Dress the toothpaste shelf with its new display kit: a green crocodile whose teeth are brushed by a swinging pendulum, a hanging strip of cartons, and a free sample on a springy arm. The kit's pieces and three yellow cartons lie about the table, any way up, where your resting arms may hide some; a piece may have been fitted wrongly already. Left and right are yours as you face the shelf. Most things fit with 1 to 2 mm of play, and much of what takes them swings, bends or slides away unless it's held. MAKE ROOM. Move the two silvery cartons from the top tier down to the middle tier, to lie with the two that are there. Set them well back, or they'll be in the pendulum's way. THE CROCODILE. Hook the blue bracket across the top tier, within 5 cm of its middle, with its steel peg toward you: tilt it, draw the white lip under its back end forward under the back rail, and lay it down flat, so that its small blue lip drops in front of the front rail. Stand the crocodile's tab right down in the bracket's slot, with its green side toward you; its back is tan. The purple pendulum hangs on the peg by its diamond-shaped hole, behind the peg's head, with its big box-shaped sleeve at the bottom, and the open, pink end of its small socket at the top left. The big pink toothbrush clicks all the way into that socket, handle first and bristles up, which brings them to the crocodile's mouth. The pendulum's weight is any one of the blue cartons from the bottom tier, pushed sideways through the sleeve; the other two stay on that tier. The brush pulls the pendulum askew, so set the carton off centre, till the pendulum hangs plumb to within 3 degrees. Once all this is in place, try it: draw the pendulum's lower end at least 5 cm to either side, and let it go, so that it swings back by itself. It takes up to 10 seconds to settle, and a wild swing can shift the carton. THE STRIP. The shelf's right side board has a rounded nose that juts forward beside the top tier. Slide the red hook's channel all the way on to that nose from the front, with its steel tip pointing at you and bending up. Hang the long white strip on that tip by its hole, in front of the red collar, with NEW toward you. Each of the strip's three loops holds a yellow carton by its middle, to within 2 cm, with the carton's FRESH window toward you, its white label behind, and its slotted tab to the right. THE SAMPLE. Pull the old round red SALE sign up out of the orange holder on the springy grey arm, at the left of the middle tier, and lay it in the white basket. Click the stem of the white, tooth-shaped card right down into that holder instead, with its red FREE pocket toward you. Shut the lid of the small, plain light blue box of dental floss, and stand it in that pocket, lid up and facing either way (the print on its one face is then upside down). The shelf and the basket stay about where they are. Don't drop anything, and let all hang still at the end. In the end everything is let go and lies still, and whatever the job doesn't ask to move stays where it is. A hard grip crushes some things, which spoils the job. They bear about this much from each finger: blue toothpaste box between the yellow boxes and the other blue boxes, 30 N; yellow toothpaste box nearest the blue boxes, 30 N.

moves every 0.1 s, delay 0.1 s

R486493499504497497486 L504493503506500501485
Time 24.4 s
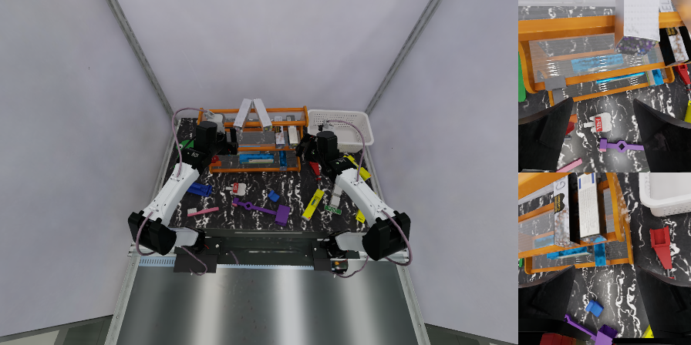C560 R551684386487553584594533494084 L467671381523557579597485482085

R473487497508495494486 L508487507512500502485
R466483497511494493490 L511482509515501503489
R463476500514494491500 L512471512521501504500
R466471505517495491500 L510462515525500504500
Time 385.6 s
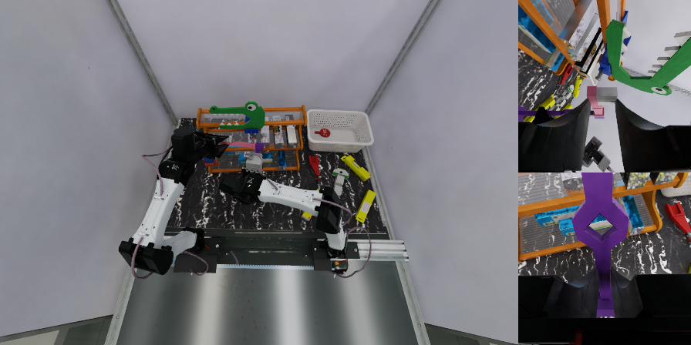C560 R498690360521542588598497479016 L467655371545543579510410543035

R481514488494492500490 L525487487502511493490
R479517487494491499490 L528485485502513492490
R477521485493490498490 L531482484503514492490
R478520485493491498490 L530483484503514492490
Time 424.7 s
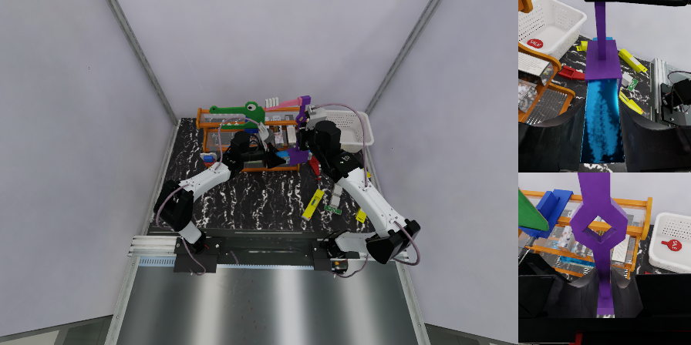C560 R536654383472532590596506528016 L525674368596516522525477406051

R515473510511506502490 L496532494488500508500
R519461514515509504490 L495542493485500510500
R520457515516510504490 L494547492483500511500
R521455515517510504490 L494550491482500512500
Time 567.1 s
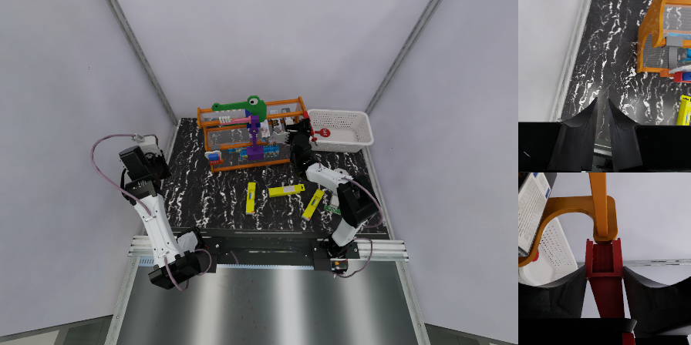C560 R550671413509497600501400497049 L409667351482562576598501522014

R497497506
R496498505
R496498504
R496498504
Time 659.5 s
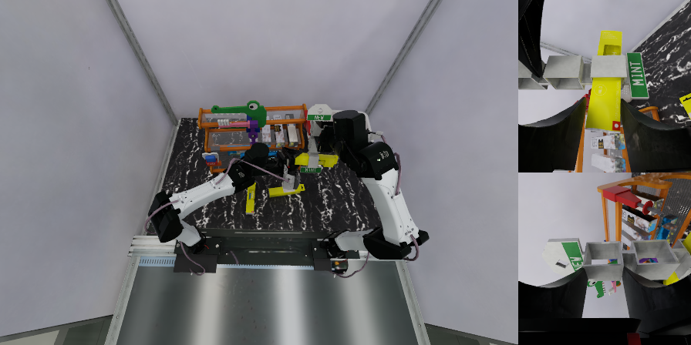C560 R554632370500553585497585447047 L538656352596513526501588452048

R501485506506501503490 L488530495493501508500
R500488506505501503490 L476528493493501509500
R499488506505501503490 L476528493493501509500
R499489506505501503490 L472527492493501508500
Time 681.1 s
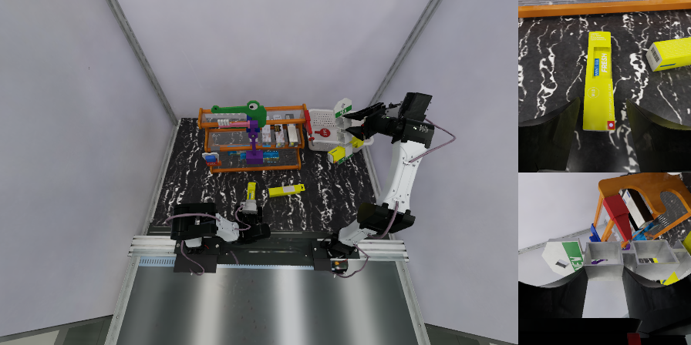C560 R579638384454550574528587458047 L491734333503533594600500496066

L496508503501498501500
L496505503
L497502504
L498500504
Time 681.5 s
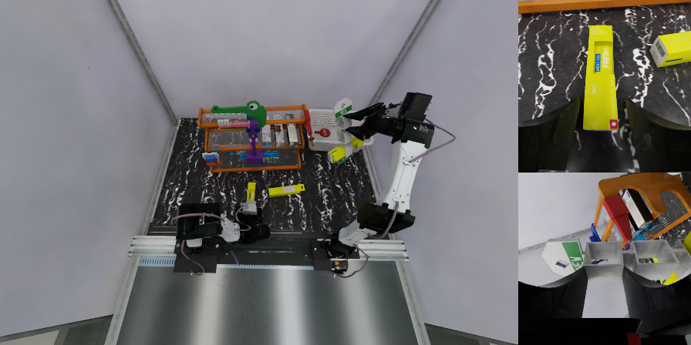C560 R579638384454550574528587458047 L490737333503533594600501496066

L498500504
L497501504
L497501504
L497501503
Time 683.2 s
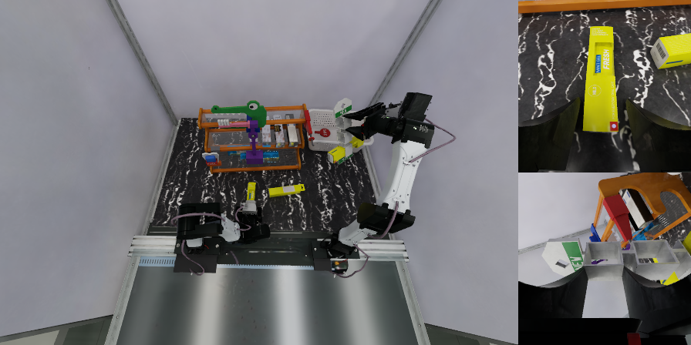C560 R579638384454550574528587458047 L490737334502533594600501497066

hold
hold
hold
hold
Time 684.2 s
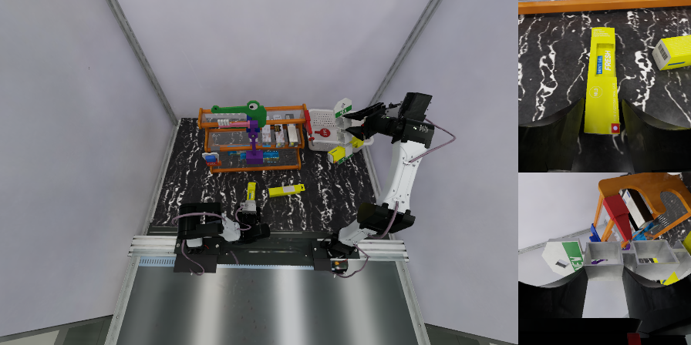C560 R579638384454550574528587458047 L490737334502533595600501498050

L500500500500500500482
L500500500500500500482
L500500500500500500482
L500500500500500500491
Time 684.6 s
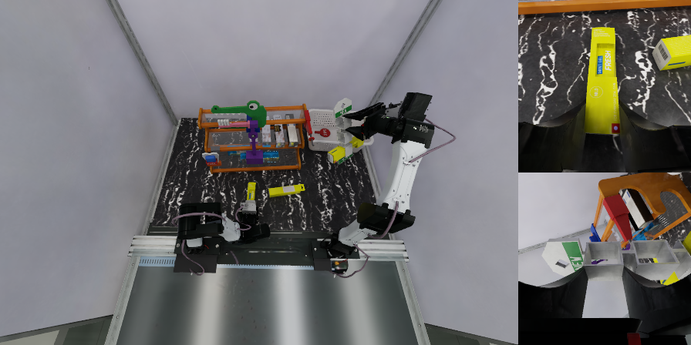C560 R579638384454550574528587458047 L490737334501533595600501498037

L500500500500500500491
L500500500500500500491
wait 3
L497478499500500502490
L494455499500500504490
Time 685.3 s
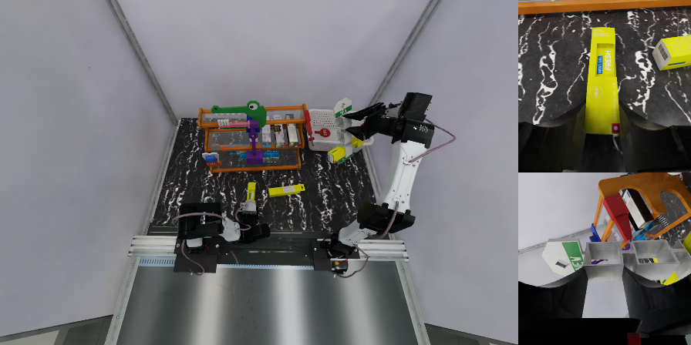C560 R579638384454550574528587458047 L489737334501533595600501498037

L500433498501503503490
L511419498503506500490
L515423497506511507490
L514432495508515516490
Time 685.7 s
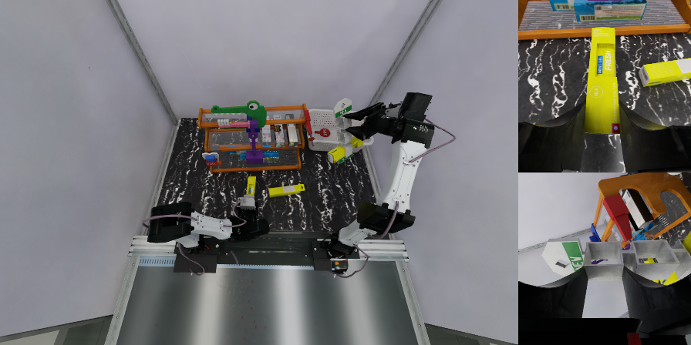C560 R579638384454550574528587458047 L490718334505531595600498496037

L516435494511517521490
L522430493512520519490
L528422493513521516490
L530418494513522513490
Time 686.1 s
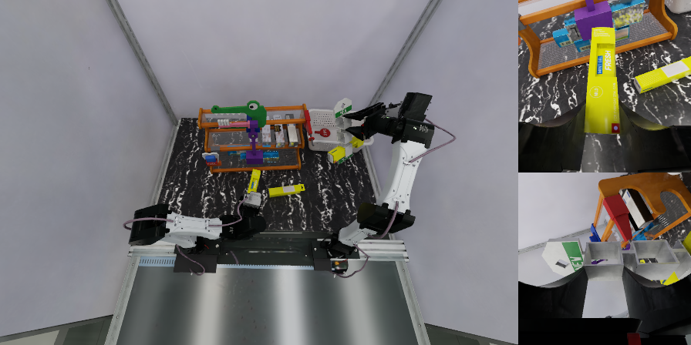C560 R579638384454550574528587458047 L492702334513524596597519483037

L532422496512523513490
L532427499512524513490
L534437503512525513490
L536443506513526513490
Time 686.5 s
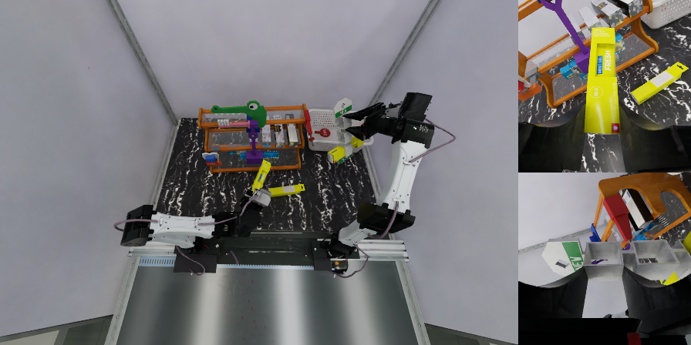C560 R579638384454550574528587458047 L498684333526517595588536469037

L537448511513526511490
L540450512513527510490
L544451512513528509490
L546453511514529509490
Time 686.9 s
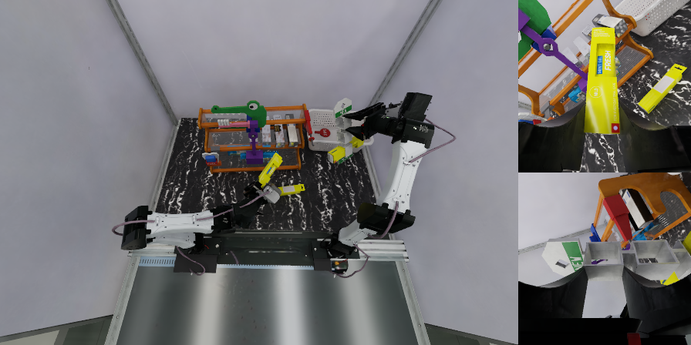C560 R579638384454550574528587458047 L505675339540514590573554459037

L546453510514530509490
L545452509514530509490
L545450508514530509490
L544451507515530509490
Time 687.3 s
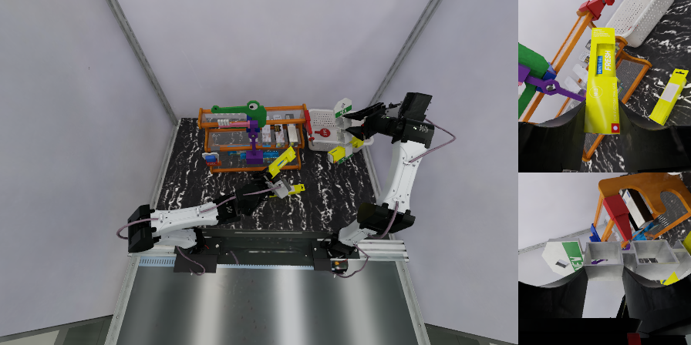C560 R579638384454550574528587458047 L513668346555514582555568452037

L543454506515530510490
L542456505514530510490
L542455504514530510490
L541454502514529509490
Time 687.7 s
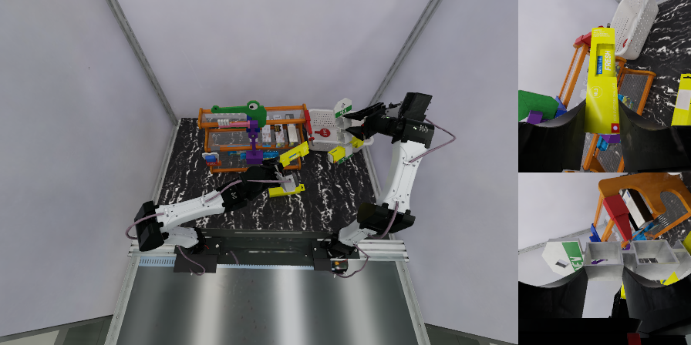C560 R579638384454550574528587458047 L522661352569516571534579449037

L538460498512525506490
L534466495509521503490
L529472492507516500490
L521473491505513497490
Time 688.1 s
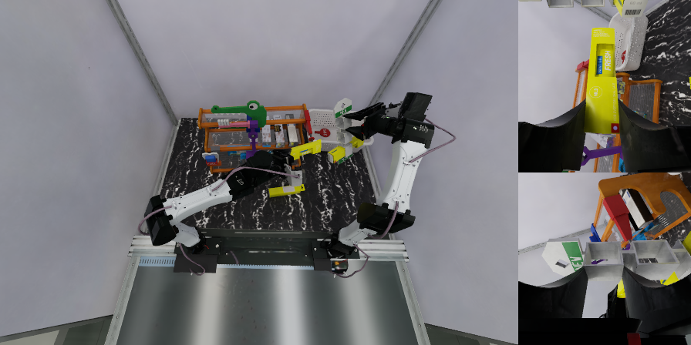C560 R579638384454550574528587458047 L531656356578520560516586451037

L517471491505510495490
L515469491505508493490
L517466492505507492490
L518467492504507491490
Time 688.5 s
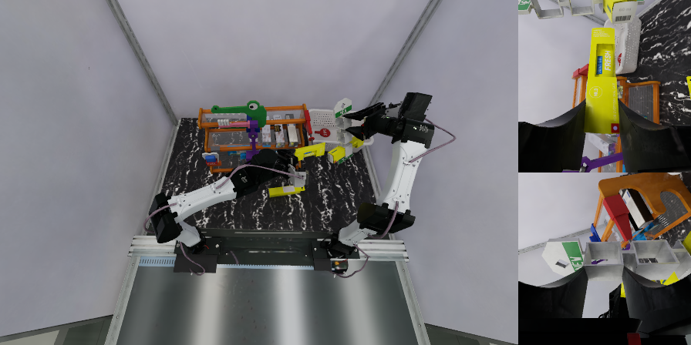C560 R579638384454550574528587458047 L534658356579523556510586451037

L519467491504507491490
L518467491504507491490
L515466490504507491490
L513466489504507491490
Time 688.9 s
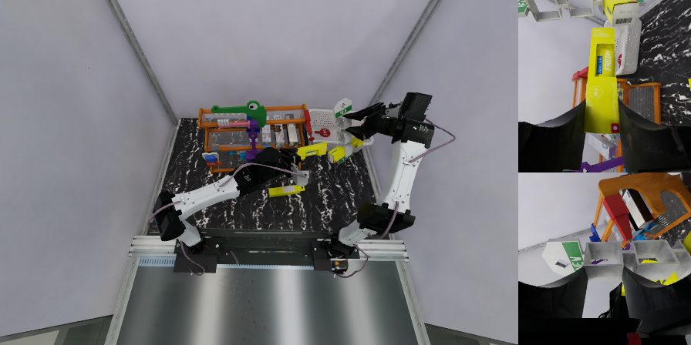C560 R579638384454550574528587458047 L536658358579523556510586451037

L511466488504507491490
L511466488504507491490
L511466488504507491490
L510469489504506492490
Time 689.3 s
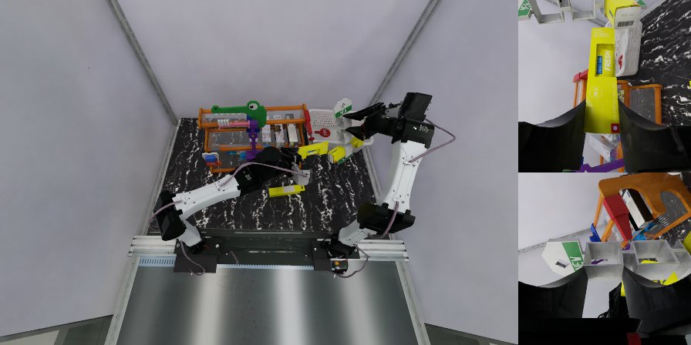C560 R579638384454550574528587458047 L537657358580522556510587451037

L509475489503505493490
L508477490503505493490
L508477490503505493490
L507477491503505493490
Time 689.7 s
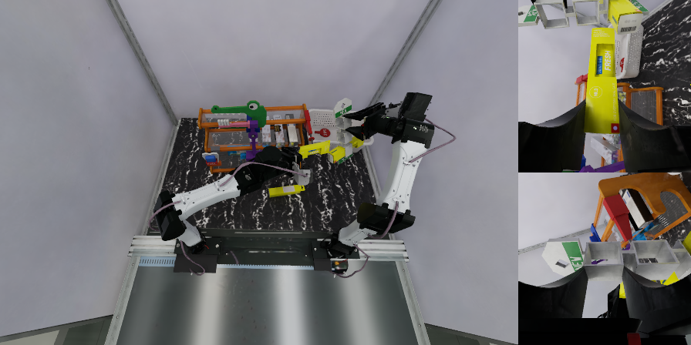C560 R579638384454550574528587458047 L538655357581521555511587451037

L507477491503505493490
L507477491503505493490
L507477491503505493490
L507477491503505493490
L506477492503504494490
L505479494503503494490
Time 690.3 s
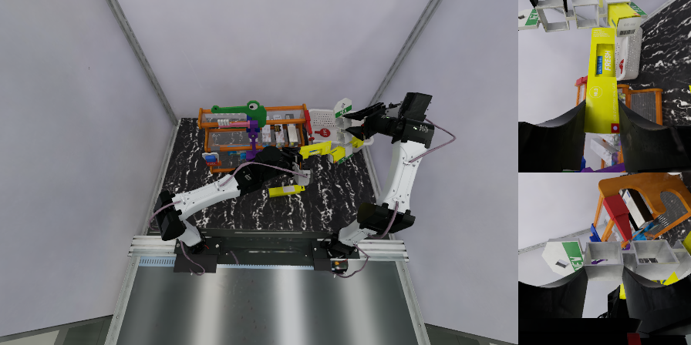C560 R579638384454550574528587458047 L539654356582520554511587451037

L502484496503502495490
L500490498502501497490
L499493499
L499494499
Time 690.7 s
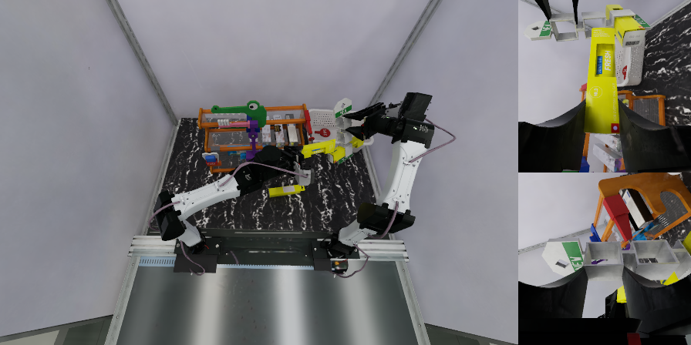C560 R579638384454550574528587458047 L540651355584516552513587452037

L499494499
L498494499
L498494499
L498494499
L498494499
L498494499
L498495499
L499495499
L498495499
L498496499
L498496499
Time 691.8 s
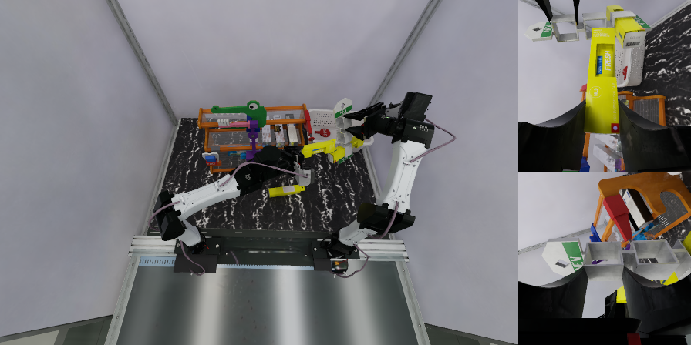C560 R579638384454550574528587458047 L540651355584516552513587453037

R494500498 L498496499
R489501495500499500490 L498496499
R486503493 L498496499
R487507492499500501490 L498496499
R488510493498501501490 L498497499
R487512495497502501490 L498497499
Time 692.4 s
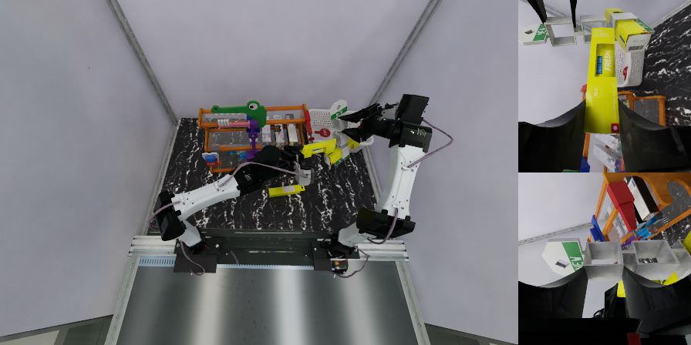C560 R573636380452548573530587462047 L540651355584516552513587453037

R489511498497503501490 L499497500
R492510500497504501490 L499498500
R496508502498504500490
R497509503498503500490
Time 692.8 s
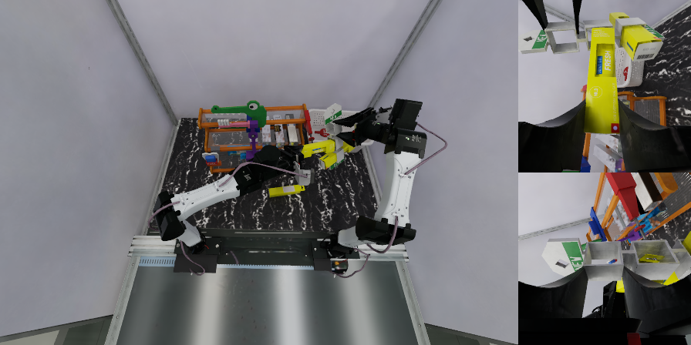C560 R569636376451548572530587462047 L540650355584515552513587453037

R500511502497503501490
R503513501497503502490
R504516500496502502490
R504517499495502503490
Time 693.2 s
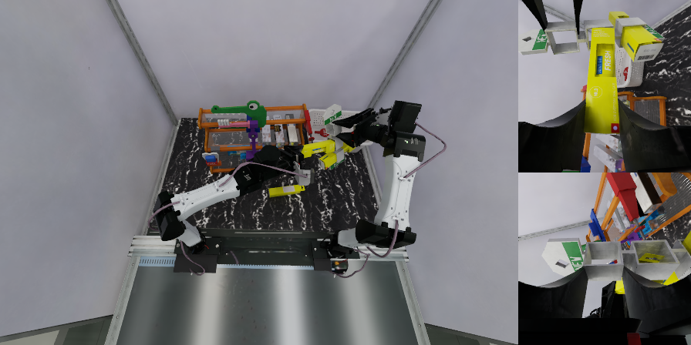C560 R568637376452548574531588463047 L540650355584515552513587453037

R505517496494502503490 L499498500
R506517494494501503490 L499497501
R506516492494500503490 L499497501
R506515491494500503490 L498497501
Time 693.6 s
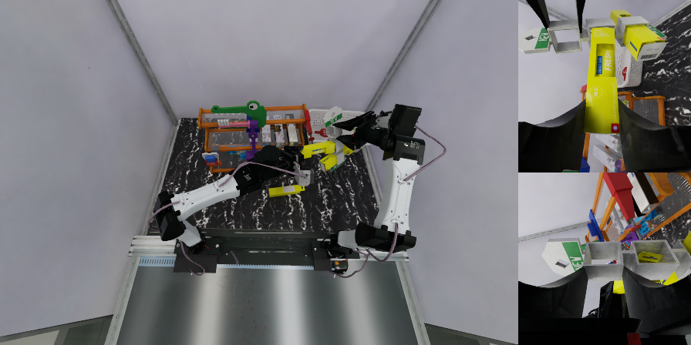C560 R569638374453548574530588463047 L540651355585516551512587452037

R508515492495500502490 L498498501
R509516493495501501490 L498498502
R506516495494506502490 L497498503
R503515498492511502490 L496498504500497499490
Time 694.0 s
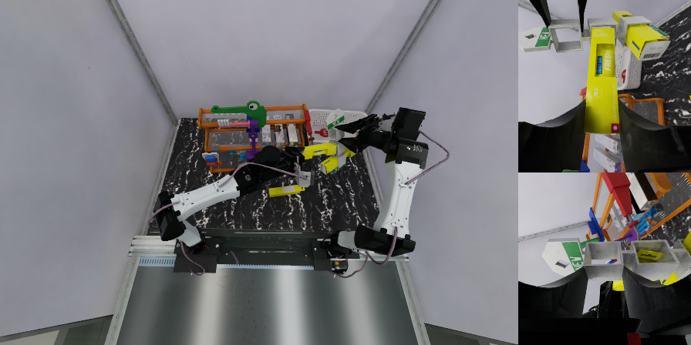C560 R570638371453547574528588462047 L541651353586516549511587452037

R500514499492514502490 L496498505500497499490
R500513501491516503490 L495497506500496499490
R497512503492515504490 L495498507500496499490
R496512504492514504490 L495498508500495499490
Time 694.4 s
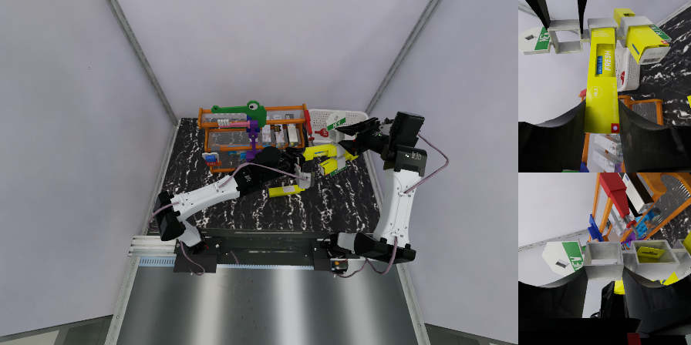C560 R571638370461548579525588459047 L541650352586516548511587452037

R494512505492512505490 L495499508500495499490
R493511505493510505490 L495499508500496499490
R492510505493509505490 L496499507500496499490
R492510505494508504490 L496499507500496499490
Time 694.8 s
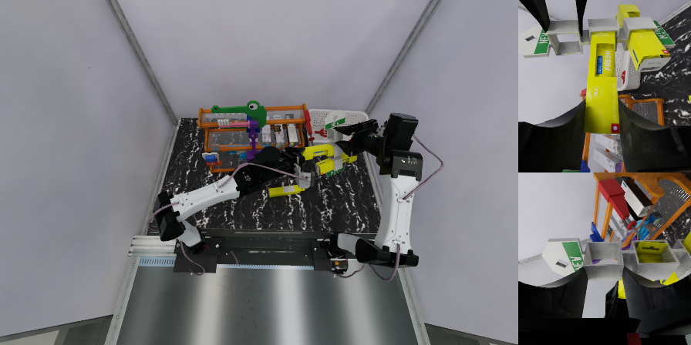C560 R569638369469549581520587455047 L541650353586515549511587453037

R493510505494507504490 L497500506500497499490
R496510505495506504490 L497500506500497499490
R499510505495505503490 L498500506
R500511505496504503490 L497500506
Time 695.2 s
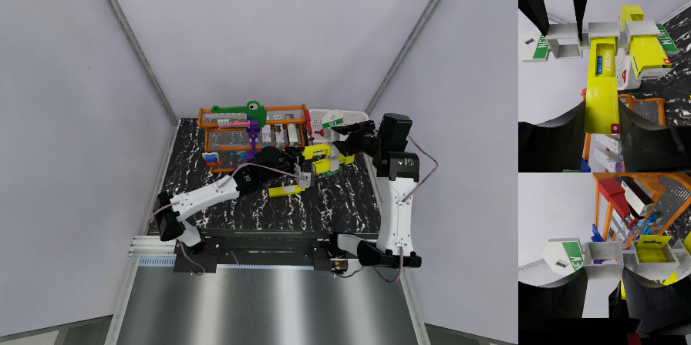C560 R567637369471550582517587453047 L541650353586515549512588453037

R500511505496503502490 L497501506
R501511506496502502490 L497501506
R501512506496502501490 L497501506
R500511506496502501490 L497501506
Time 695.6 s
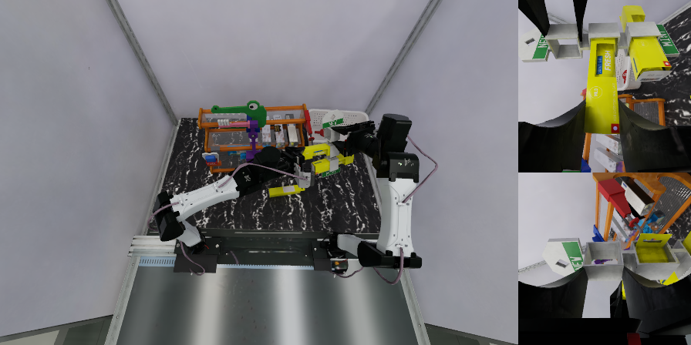C560 R567637369472550582515587452047 L541650353586515549512588453037

R500512506496502501490 L497501506
R501511506496502501490 L497501506499497500490
R501511506496502501490 L497501506
R501511506496502501490 L498501505
R501512506496502501490 L498501505
R501511506496502501490 L498501505
R501511506496502501490 L498501505
R501511506496502501490 L497501505
R501512506496502501490 L498501505
R501512506496502501490 L498501505
R501511506496501501490 L498501505
R501511506496501501490 L498501505
R501511506497501501490 L498501505
R501511505497501501490 L498501505
R501511505497501500490 L498501505
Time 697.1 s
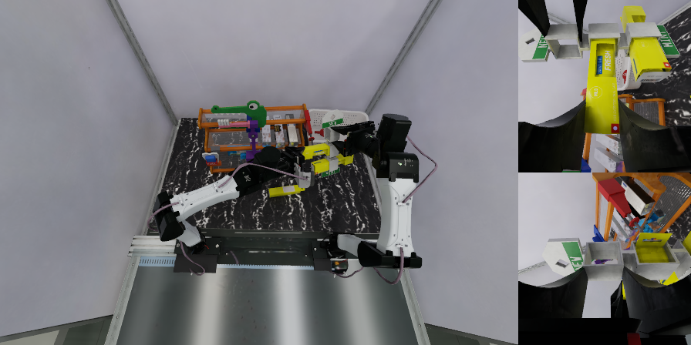C560 R567637369472550582514587452047 L541650353586515549512588453037

R501511505497501500490 L498501504
R501511505497501500490 L498501504
R501511505497501500490 L499501504
R501508504496506500490 L499501504
R500506503496511500490 L498501504
R497502500497513500490 L499501504
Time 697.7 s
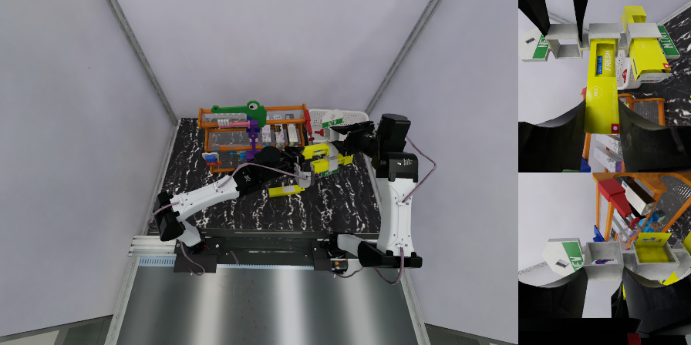C560 R566637369473550582514586452047 L540650353585515550512587453037

R496498497498513500490 L500500503
R495498496499511500490 L500500502
R493499496499509500490
R490500495499506500490 L500501502
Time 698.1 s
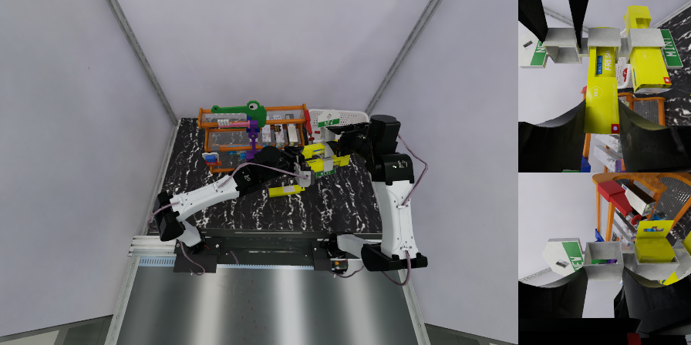C560 R563637369479551584511586450047 L540650354585515551513587453037

R489500495499505501490 L501501502
R490501496499504501490 L501502502
R491501496498503500490 L501502501
R492502496498503500490 L501502501
